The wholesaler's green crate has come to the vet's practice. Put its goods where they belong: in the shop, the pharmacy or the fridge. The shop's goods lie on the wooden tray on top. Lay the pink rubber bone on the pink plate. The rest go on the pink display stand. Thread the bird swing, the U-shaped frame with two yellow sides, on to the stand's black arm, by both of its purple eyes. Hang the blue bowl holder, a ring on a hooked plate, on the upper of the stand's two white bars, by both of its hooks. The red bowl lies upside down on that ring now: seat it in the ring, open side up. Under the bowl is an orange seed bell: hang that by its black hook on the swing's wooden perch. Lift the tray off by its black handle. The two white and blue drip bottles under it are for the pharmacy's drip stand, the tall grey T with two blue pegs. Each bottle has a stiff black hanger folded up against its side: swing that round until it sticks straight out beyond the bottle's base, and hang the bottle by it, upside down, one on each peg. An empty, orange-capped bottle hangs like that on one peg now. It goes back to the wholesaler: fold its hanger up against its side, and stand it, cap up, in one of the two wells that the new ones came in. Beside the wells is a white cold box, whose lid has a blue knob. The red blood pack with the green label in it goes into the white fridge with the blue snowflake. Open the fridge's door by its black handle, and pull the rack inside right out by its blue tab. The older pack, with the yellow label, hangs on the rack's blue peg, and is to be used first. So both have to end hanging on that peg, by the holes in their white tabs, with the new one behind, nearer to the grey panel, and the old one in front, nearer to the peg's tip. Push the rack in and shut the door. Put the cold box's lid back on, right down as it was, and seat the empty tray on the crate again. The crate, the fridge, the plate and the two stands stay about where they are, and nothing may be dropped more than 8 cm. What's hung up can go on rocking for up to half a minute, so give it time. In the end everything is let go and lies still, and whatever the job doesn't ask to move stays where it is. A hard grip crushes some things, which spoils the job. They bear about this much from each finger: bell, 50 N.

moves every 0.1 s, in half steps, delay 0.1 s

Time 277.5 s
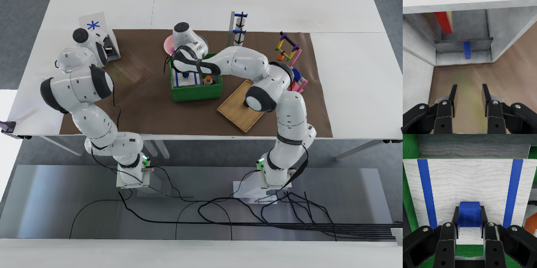C569 R478767451499600501599500512027e566676371 L356764485488588545597500526034e396656357

R500508500 L489518536502490498500
R500508500 L491512534502494500500
R500508500 L491512534
R500508500 L491512534
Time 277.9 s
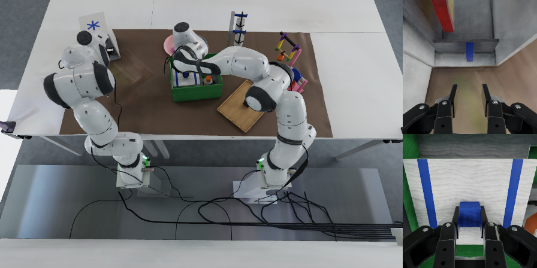C569 R478767451499600501599500512027e566676371 L355768487486588545596500530034e396658362

R500508500 L491512532
R500508500 L491512532
R500508500 L491512532
R500508500 L491512532
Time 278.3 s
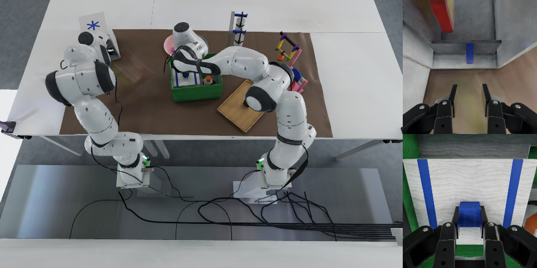C569 R478767451499600501599500512027e566676371 L354771488486588545595500531034e396659365

R500508500 L493506530
R500508500 L493500526
R500508500 L493496524
R500508500 L495494522
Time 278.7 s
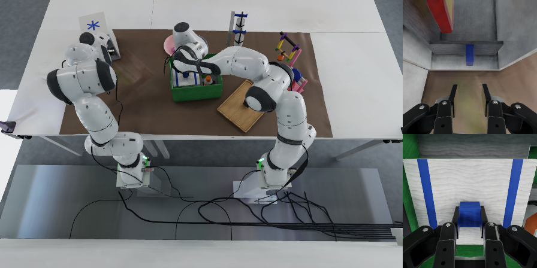C569 R478767451499600501599500512027e566676371 L354773490485588545595500531034e396660367

R500508500 L495494520
R500508500 L495494520
R500508500 L495496518
R500508500 L496500512
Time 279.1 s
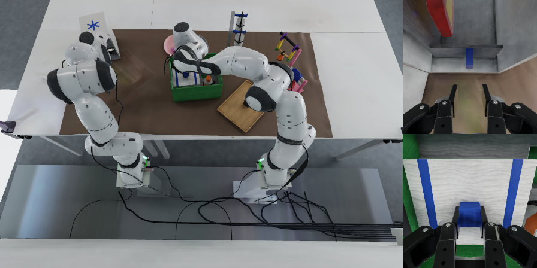C569 R478767451499600501599500512027e566676371 L354772491485587546595499532034e396660368

R500508500 L498502506
R500508500
R500508500
R500508500 L502498496
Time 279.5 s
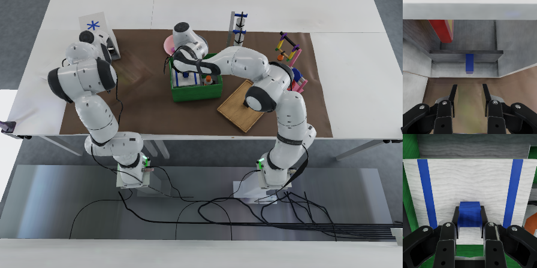C569 R478767451499600501599500512027e566676371 L353772493485587546595500532034e396661369

R500508500 L502498494
R500508500 L502498496
R500508500 L502498496
R500508500 L502496496
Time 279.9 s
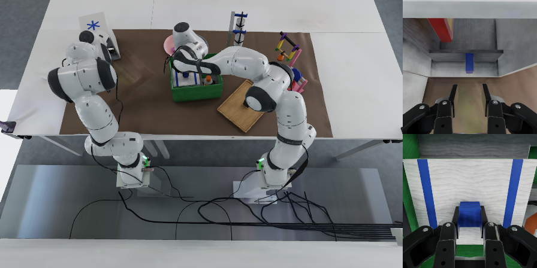C569 R478767451499600501599500512027e566676371 L353773493485588546595500531034e396661369

R500508500 L502496496
R500508500 L502496496
R500508500 L502496496
R500508500 L502496496
R500508500 L502496496
R500508500 L502496496
R500508500 L502496496
R500508500 L502498496
R500508500
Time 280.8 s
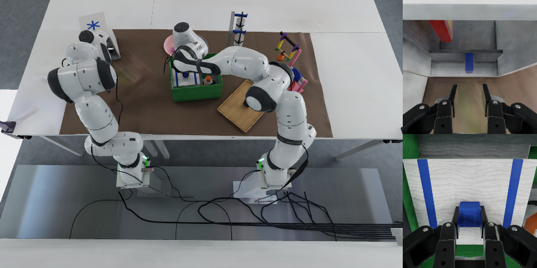C569 R478767451499600501599500512027e566676371 L353772493485588546595499531034e396661369

R500508500
R500508500
R500508500 L500502496
R502478498 L496510506
R502448498 L493518518
R504420498 L489526528
R506394496 L487534538
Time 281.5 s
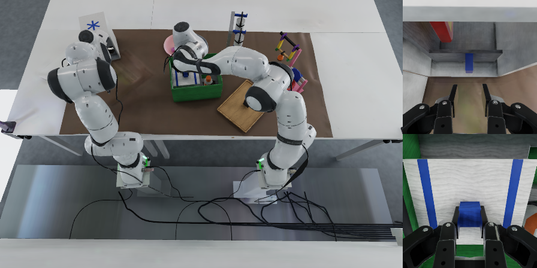C569 R478765451499600501599501512027e566676371 L353772493486588546595499531034e396661369

R510378492 L484540551
R512372490 L480542559
R525376483 L480544559
R539382479 L480544555
